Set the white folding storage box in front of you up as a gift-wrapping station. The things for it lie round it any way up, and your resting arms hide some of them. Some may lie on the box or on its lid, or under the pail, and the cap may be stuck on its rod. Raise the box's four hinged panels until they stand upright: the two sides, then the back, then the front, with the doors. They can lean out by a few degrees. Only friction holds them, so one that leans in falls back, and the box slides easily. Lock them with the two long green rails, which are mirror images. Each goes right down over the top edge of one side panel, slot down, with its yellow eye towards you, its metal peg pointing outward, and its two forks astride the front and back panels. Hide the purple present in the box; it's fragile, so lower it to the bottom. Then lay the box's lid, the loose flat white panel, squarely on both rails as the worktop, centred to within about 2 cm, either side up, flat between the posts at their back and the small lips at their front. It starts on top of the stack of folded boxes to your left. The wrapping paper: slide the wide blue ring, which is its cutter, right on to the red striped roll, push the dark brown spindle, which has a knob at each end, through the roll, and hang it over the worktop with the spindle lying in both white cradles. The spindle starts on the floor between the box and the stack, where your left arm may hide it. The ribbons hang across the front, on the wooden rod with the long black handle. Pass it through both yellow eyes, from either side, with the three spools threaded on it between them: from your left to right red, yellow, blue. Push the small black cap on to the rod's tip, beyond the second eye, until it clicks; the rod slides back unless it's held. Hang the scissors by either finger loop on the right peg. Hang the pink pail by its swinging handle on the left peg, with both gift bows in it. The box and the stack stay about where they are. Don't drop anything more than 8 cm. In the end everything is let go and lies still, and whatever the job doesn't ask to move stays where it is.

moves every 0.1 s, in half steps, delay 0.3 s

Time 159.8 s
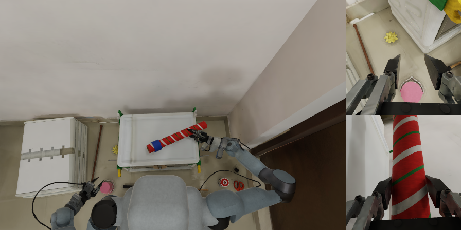C568 R527791337407497536510402517050e628733252 L393824269530569566587507452037e408726153

L470528482492490507500
L474532482492490507500
L464548477487486511500
L462556472485482512500
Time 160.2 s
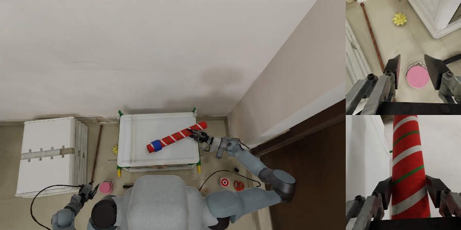C568 R527791337407497536510402517050e628733252 L384831264518577562592510461037e410727153

L479532484491490505500
L481536484491490505500
L471552479487484511500
L471564475485482512500
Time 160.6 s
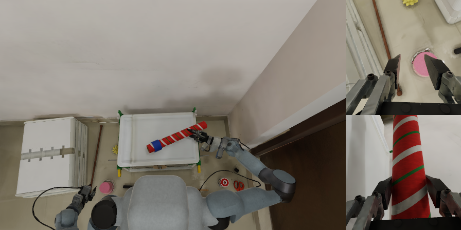C568 R527791337407497536510402517050e628733252 L377840260506582557594514469037e411730153

L485540484491490505500e494514507
L483540483491490505500e492514507
L472552476487486511500
L471564475485482512500
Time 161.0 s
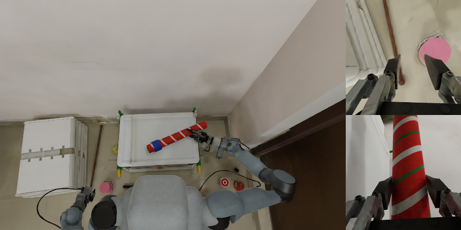C568 R527791337407497536510402517050e628733252 L372849257495586550595519477037e411734154

L484540485491488505500
L484540485491488505500
L473550478488486509500
L479554478488486509500
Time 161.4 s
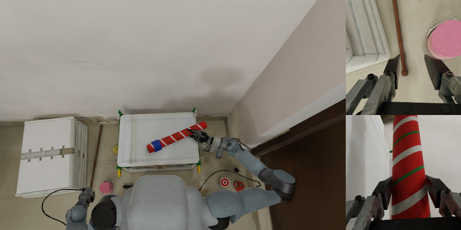C568 R527791337407497536510402517050e628733252 L367859252484590541596524485037e411740156

L480544482490488508500
L486536486491490505500e492522514
L487530488493492505500e490516512
L489524489495494504500
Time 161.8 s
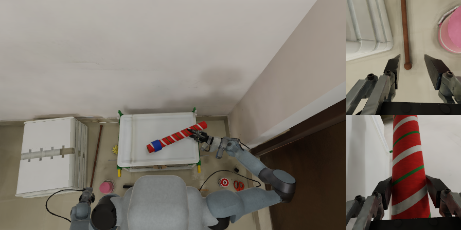C568 R527791337407497536510402517050e628733252 L362868249475591533595529492037e412747159

L492520490495496504500
L493516492497496503500
L493514494496496501500
L493514492496496501500
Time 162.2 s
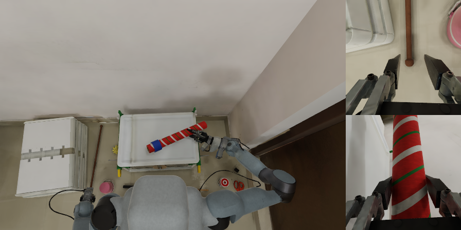C568 R527791337407497536510402517050e628733252 L359874247470591527595532495037e411751161

L492514495497496503500
L493512492
L498508494e491498504
L499504496e490496502
